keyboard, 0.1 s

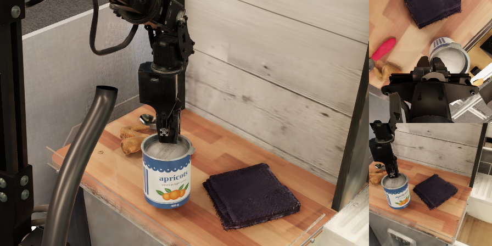R -20 445 651, 0 100 -2, -9 -2 -100, 7. Camera 549, 0 55 83, 100 0 0

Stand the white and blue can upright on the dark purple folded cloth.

> d1 f1 x7
